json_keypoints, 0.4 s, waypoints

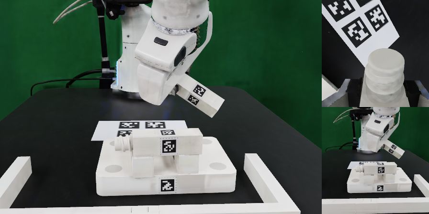R 404 44 133, -57 11 -81, -62 59 51, 30. Camera 1014 -67 261, -95 12 -28, 12 99 1
{"arm": {"points": [472.6, 31.0, 231.1, 419.6, 29.5, 120.6, 388.9, 58.9, 146.1]}}

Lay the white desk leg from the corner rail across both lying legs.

{"arm": {"points": [471.8, -25.4, 249.0, 449.4, 2.0, 133.9, 431.4, 7.8, 140.5]}}
